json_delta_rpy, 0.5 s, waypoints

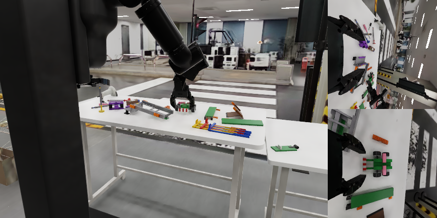R 552 -215 43, 49 6 -87, 12 -99 0, 81. L 332 177 194, 95 -19 -26, -15 -98 16, 102. Camera -728 -628 412, 89 37 -27, 39 -92 0

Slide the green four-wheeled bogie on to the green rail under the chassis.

{"right": {"position": {"x": 8.7, "y": 0.5, "z": -19.2}, "rotation": {"roll": 0.0, "pitch": -0.1, "yaw": 0.0}}}
